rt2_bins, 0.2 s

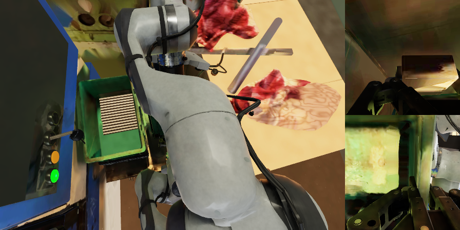R 343 -576 278, -31 54 -78, -39 68 62, 13. L 310 -534 19, 17 -60 -78, 96 27 0, 66. Camera 347 -365 857, -1 -30 -95, -96 -28 10

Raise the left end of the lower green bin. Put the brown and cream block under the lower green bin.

0 128 128 128 128 128 128 255 127 134 130 129 128 129 0
